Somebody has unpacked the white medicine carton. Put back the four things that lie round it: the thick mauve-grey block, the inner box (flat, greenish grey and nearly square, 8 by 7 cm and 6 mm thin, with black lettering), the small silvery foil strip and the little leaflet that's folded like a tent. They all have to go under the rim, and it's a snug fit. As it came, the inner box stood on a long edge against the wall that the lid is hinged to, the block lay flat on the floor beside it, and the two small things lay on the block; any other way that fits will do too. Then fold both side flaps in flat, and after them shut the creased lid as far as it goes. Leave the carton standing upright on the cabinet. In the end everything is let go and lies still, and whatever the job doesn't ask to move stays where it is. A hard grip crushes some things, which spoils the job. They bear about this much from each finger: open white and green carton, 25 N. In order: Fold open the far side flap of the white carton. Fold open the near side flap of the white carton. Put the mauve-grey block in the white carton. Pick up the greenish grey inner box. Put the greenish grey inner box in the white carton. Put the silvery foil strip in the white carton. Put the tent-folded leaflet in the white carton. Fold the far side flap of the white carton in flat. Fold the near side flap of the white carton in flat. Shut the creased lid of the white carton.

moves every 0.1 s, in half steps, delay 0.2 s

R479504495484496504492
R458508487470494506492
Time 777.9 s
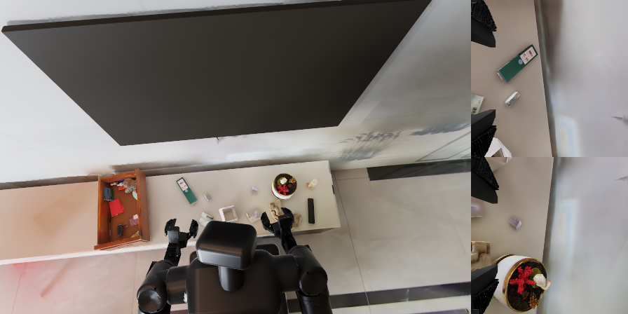C566 R547811312481557580597499524082e573743185 L434809301504557582600501494082e430739169

R444494495467490508485e528554558
R441494497467490508488e522570577
R446496503470490506483
R442498504469492507487
R435500505467494506481
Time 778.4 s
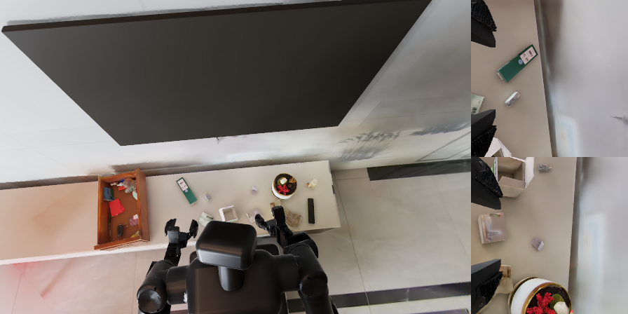C566 R534815307472578556595513529066e575754197 L434809301504557582600501494082e430739169

R429498511469494504486e517566658
R463500512480496499490e551532613
R466510504473498495482e541528622
R449510503466498493484e513530637
R440510503465496494488e515524635
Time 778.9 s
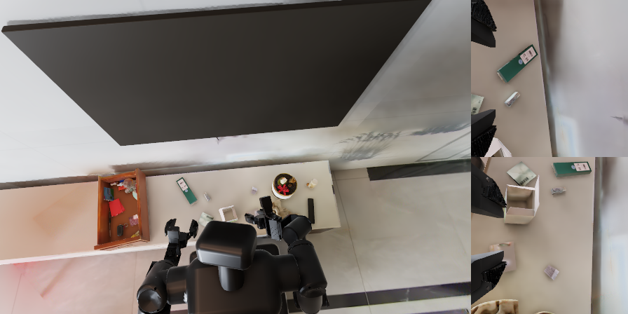C566 R521816306467586540593522530046e570768218 L434809301504557582600501494082e430739169

R431514501465496488479e512516632
R426522499468496483482e508508628
R425524492475496482486e527492622
R451514493488496490494
R466510496496496490483
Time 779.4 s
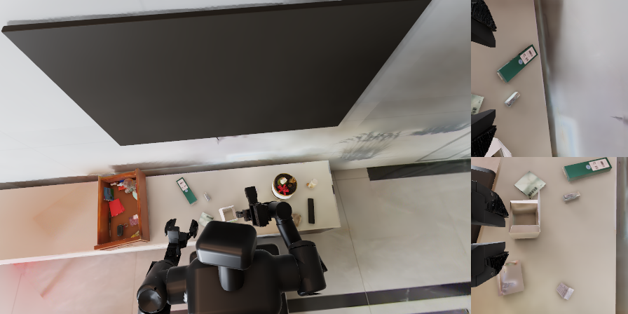C566 R506818307473594519594522526020e573771243 L434809301504557582600501494082e430739169

R465510497498498491484e518484562
R466508498499498490490
R473506497500498492500
R478506496499498493500
R485506498e506484543
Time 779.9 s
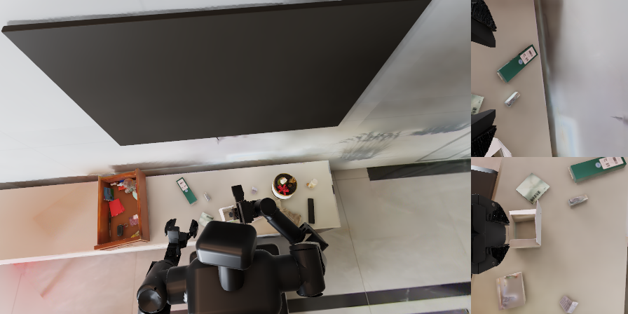C566 R497821306480597515595515526000e578768259 L434809301504557582600501494082e430739169

R487504501500500494500
R486504499
R485504498499500496500
R485504498e500484538
R493502501
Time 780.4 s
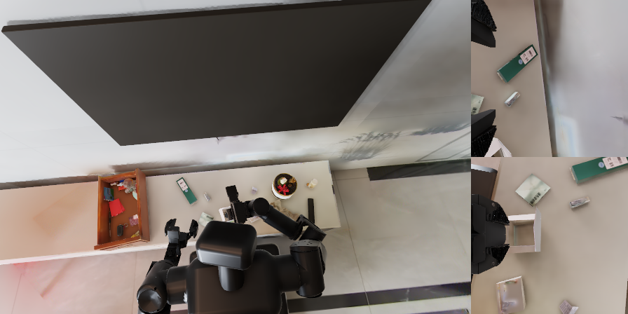C566 R492822306484598514596512526000e577765267 L434809301504557582600501494082e430739169

hold
hold
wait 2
R492508521499498499500
R484514542
R483538537
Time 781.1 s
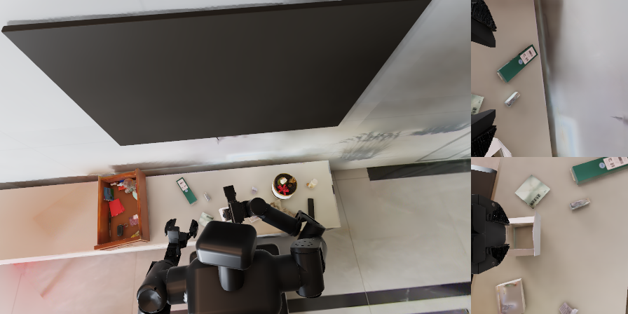C566 R491823306485598513596511526000e577763272 L434809301504557582600501494082e430739169

R488562519e489492524
R494544508e497488524
R501512516
R494502529
R491508538
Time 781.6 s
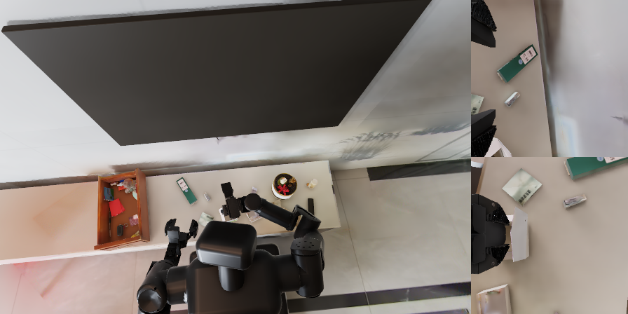C566 R488831313486598513596510526000e573761278 L434809301504557582600501494082e430739169

R490508542
R490508542
R488514541e483482535
R488520538e483480535
R491518543
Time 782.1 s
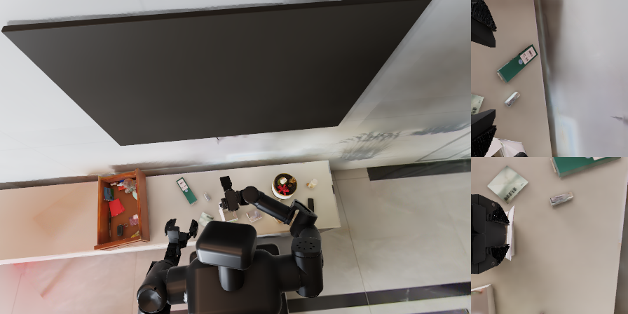C566 R486833321485598513596511526000e570759283 L434809301504557582600501494082e430739169

R489514548
R497504503501498499514
R505498452501498499506
R501498448500498500505
R490504447500500500509
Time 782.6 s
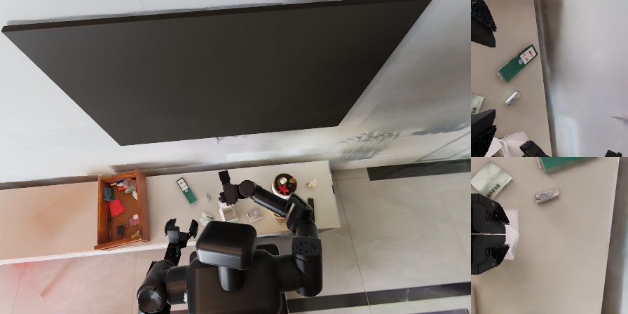C566 R485836326486598514596510527006e566757287 L434809301504557582600501494082e430739169

R484506441500500500511
R486508446499498501509
R485508448500498500516
R483508443500500500514e501512480
R483508445499500501510e502508487
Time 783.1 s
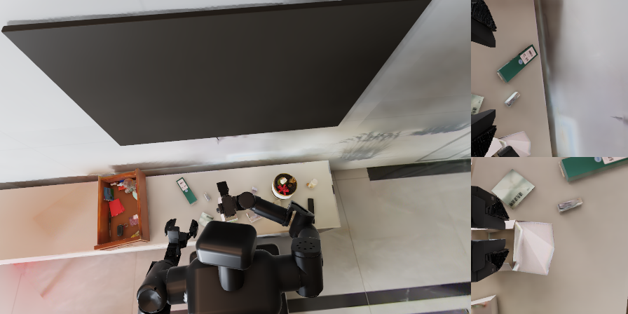C566 R482837315486598514596510527015e568761281 L434809301504557582600501494082e430739169

R490522477
R497542503
R492530500
R485506495
R479490495
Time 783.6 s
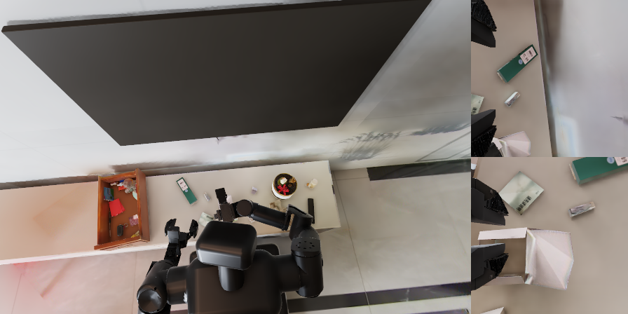C566 R480843308486598514596510526026e567762279 L434809301504557582600501494082e430739169

R479488495
R473488492
R468490489e480496513
R481482491e492492515
R497470494
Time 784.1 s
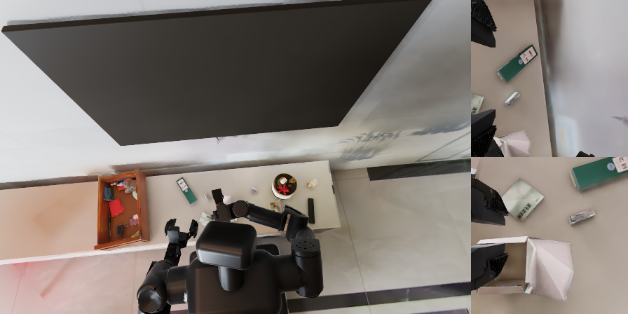C566 R474841306485598513596511526026e565762280 L434809301504557582600501494082e430739169

R531478507503498494500
R559492517503498489500
R573500523503500486500
R540498515503500492500
R542498513503500492500
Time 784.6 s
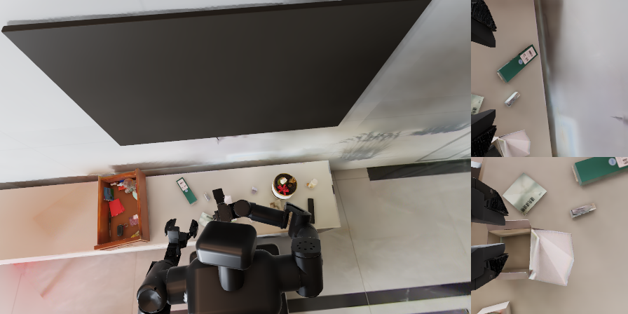C566 R481838307491599515596505527027e568761282 L434809301504557582600501494082e430739169

R556498517503500489500e532480517
R575502523505500485500e539474519
R545498516505498490500
R513510505
R497520500
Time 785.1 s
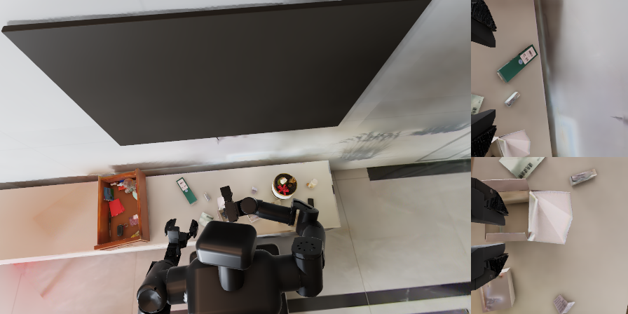C566 R495838312501598518596495527027e574757284 L434809301504557582600501494082e430739169

R499528501
R499528501
R507516502e504490510
R515502502e515486513
R522490507
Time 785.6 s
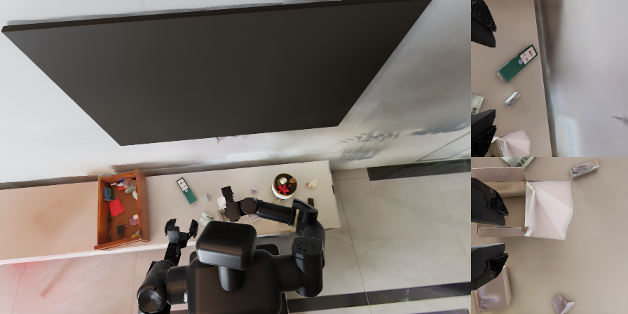C566 R496843313501598518596494527027e574757284 L434809301504557582600501494082e430739169

R521486505
R522488504
R525488507
R515478502
R503466497
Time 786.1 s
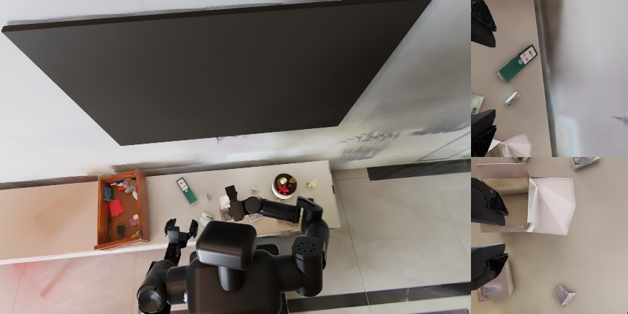C566 R502842313501598518596494527027e579754286 L434809301504557582600501494082e430739169

R482452484501500501512
R473444473501500501512e499490514
R464442463500500503521e494488517
R465442464501498501516
R477466478500498500511
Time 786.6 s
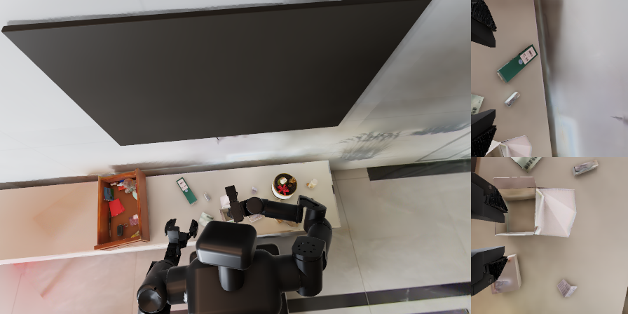C566 R501832310502598518596494526037e581752287 L434809301504557582600501494082e430739169

R486486491
hold
hold
hold
hold
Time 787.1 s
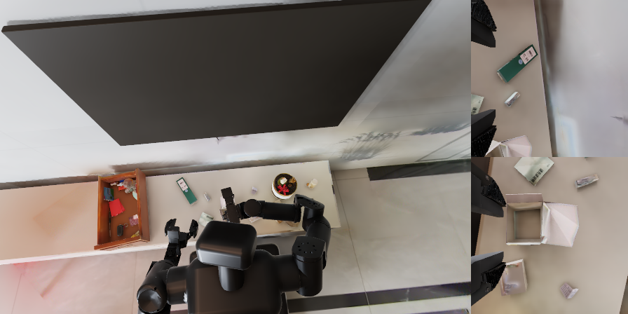C566 R497826306501598518596494527050e580751289 L434809301504557582600501494082e430739169

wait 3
R510510502497484500500
R522518504496468498500
R535524509496462496500
R532522509496462496500e507458537
R532522509496462496506e503458536
R535522512497460494506
R535524509497462494507
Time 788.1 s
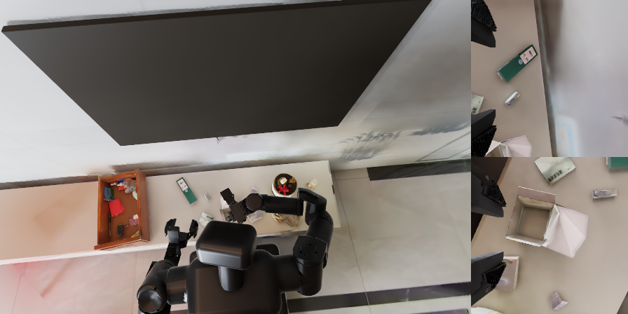C566 R502831307497599513583495556051e581745294 L434809301504557582600501494082e430739169

R532524509496462496500
R531524507496462496500
R531522507497462497500
R528522504496460498500
R530522503496460498500
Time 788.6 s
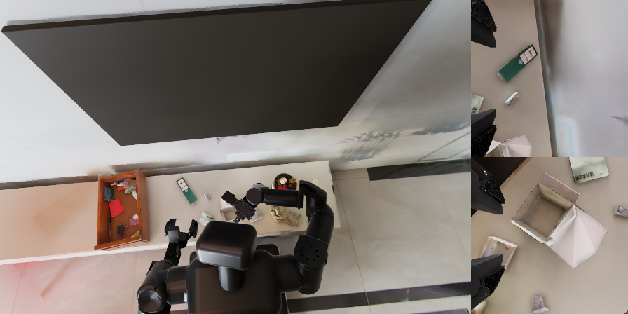C566 R509837309496600509558495581057e581739299 L434809301504557582600501494082e430739169

R531522504497462497506
R531520501497462497506
R531520501497460500507
R530520500497460500505
R533522497496462498505
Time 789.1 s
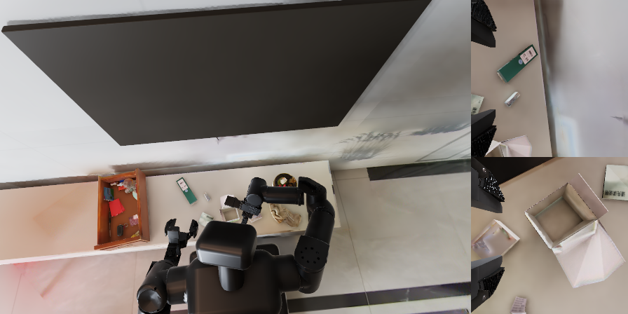C566 R515842310494600505526497596063e581734302 L434809301504557582600501494082e430739169

R531522499497462500500
R534522502497462500500e514476506
R536524497497460500500
R531522496497464500500
R529518496497470500500
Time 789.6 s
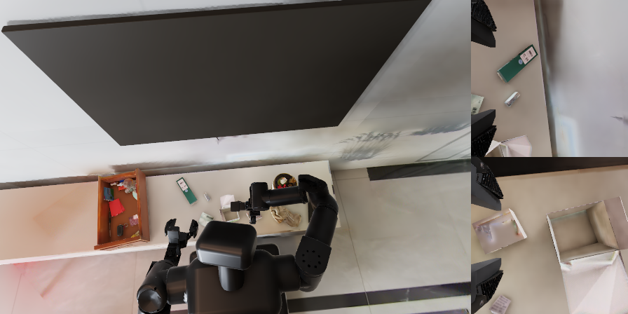C566 R522848312492600501491498600067e583728305 L434809301504557582600501494082e430739169

R524514500497476500500
R518510499499488499500
R517508501500490500506
R511508501499486501506
R518510499497484500505
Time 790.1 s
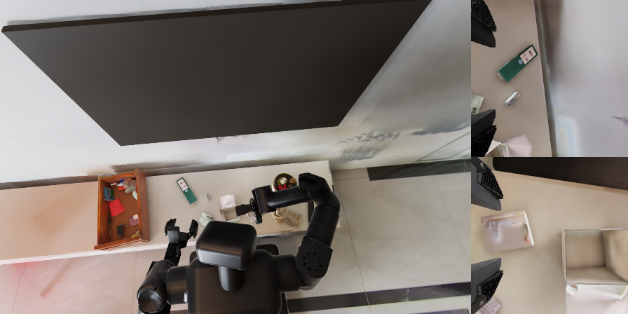C566 R525851312491600498473499596068e584724306 L434809301504557582600501494082e430739169

R518512502500484500500
R514510501500486500500
R511506498499492499500
R506502500
hold
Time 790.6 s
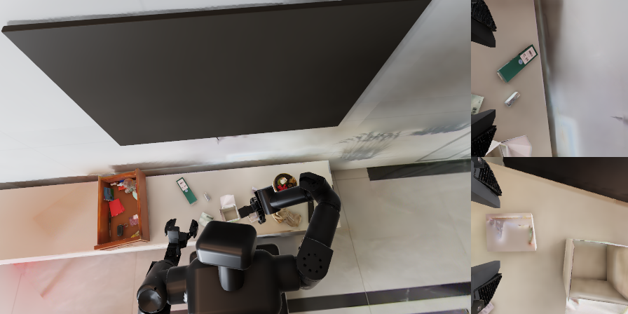C566 R528853312490599496462500593073e584723307 L434809301504557582600501494082e430739169

Re506506495
Re506506495
R502502496
hold
hold
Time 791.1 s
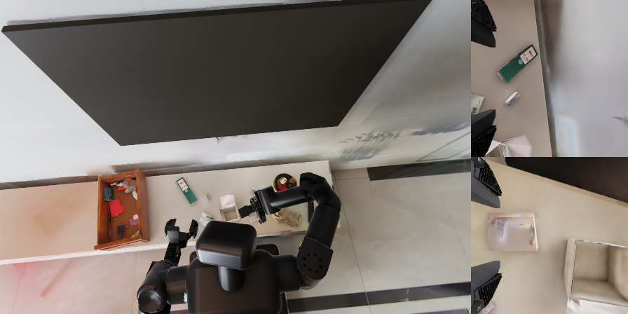C566 R528853312491599496462500592073e584723306 L434809301504557582600501494082e430739169

hold
hold
hold
hold
R490518495
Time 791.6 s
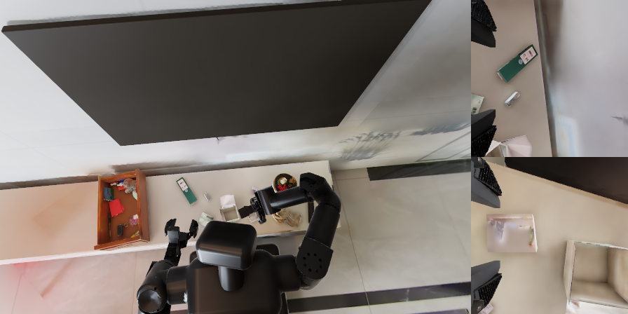C566 R528853312491599496461500592073e584724306 L434809301504557582600501494082e430739169

R479536486
R482536489
R493524495
R498518504
R497518503
R497506503501498501490
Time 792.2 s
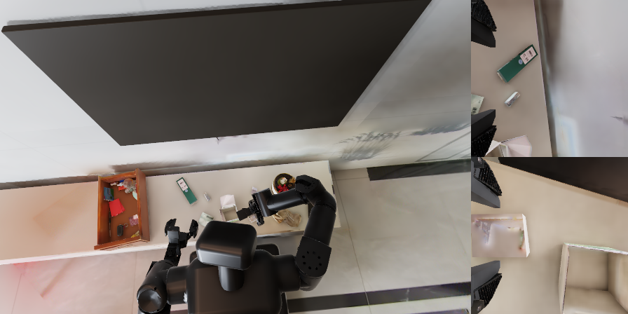C566 R526860310491600495462501592073e581728306 L434809301504557582600501494082e430739169

R499494501501498501490
R499488501501500501481
R501486504500500500485
R501492504500500500487
R500496503500500500492
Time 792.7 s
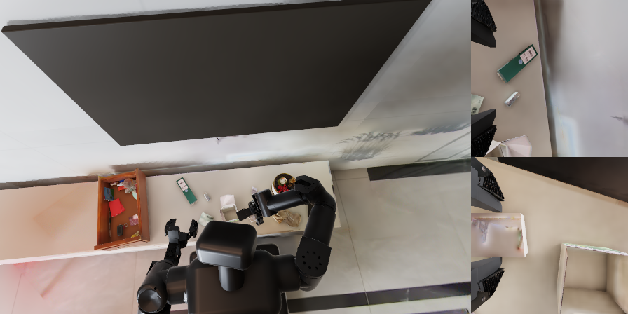C566 R526859310490599496461500592057e581728306 L434809301504557582600501494082e430739169

R501500499500500500495
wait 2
R501500501500500500506
R501478501
R501456501
R499424501500516500500
R496402501500532500500
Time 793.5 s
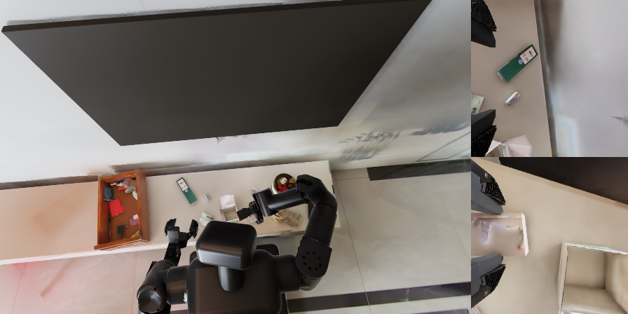C566 R526856310491599496461500592054e583726306 L434809301504557582600501494082e430739169

R488390505503520503500e547466487
R487390506e542462489
R490434501
R490476504
hold
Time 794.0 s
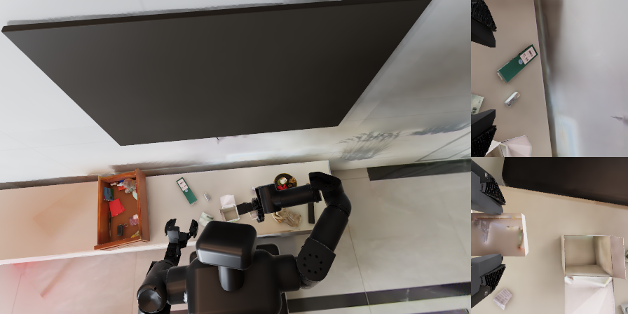C566 R527834310490599497474500597054e591718304 L434809301504557582600501494082e430739169

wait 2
R469498499499500499490
R439494499
R418492502
R450496505
R449500503
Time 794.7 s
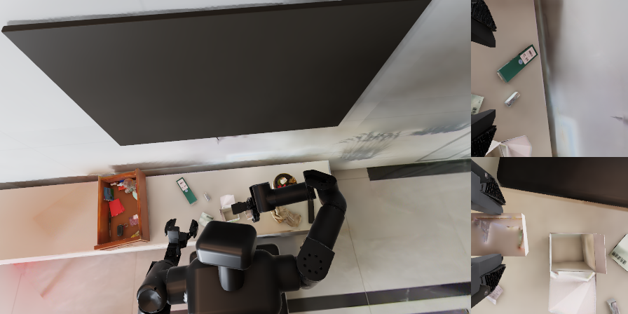C566 R519831310491600496474501597054e586719307 L434809301504557582600501494082e430739169

R439502501
R424498499
R450500502
R459502502501500499490
R463504501
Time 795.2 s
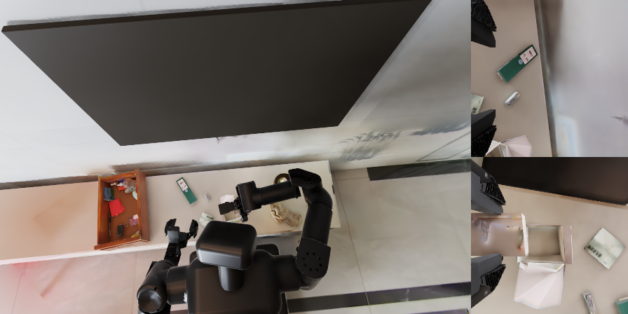C566 R503831310490599497474501596054e573724310 L434809301504557582600501494082e430739169

R459502499
R472502501
R476502500
R479502500
R482502501
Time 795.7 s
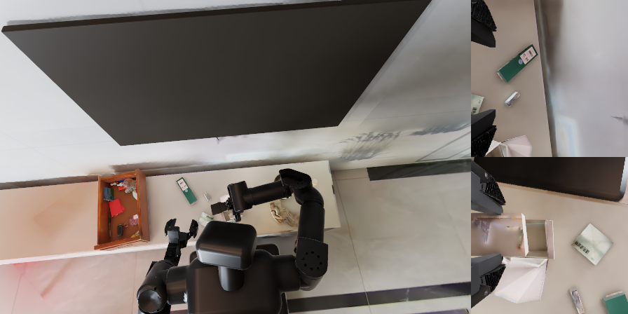C566 R496832310491600497474501596054e566726311 L434809301504557582600501494082e430739169

R483502502
R483502499
R483502499
R487500498
R494500500
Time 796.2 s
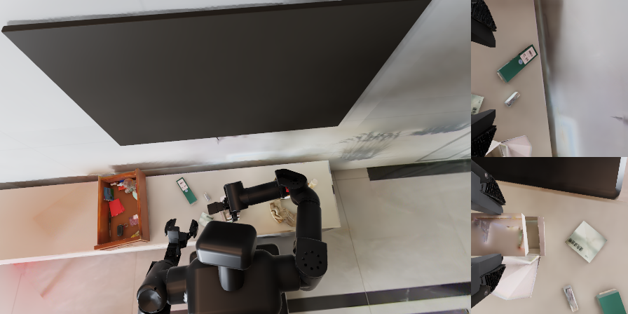C566 R492832310491600497474500597054e562727311 L434809301504557582600501494082e430739169

hold
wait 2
R497526497500498500506
R497550497
R503552494
R504542496
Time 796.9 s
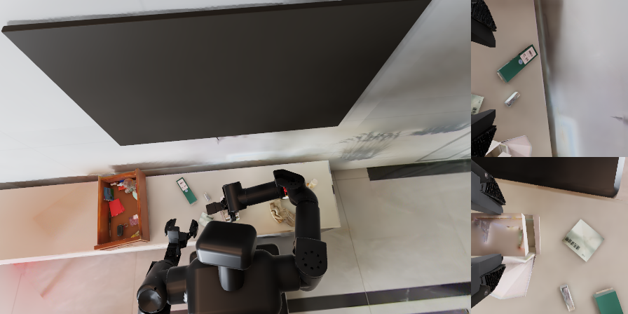C566 R490835311491600498473500596054e560728311 L434809301504557582600501494082e430739169

R500532497
R502530496
R502530496
R503530494e501526486
R502520496500500500514e502522487
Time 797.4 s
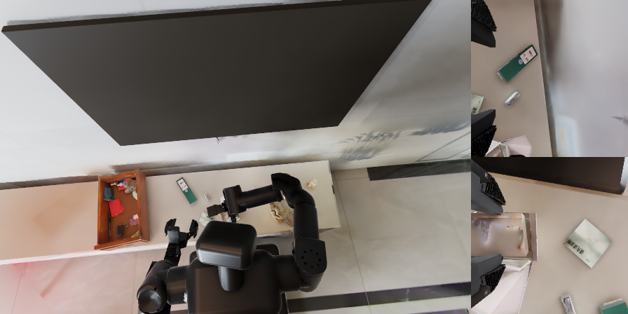C566 R491845310491600497473500596054e558733309 L434809301504557582600501494082e430739169

R500508494
R501502501500502500509
hold
R511460506500500500505
R522420510500500500505
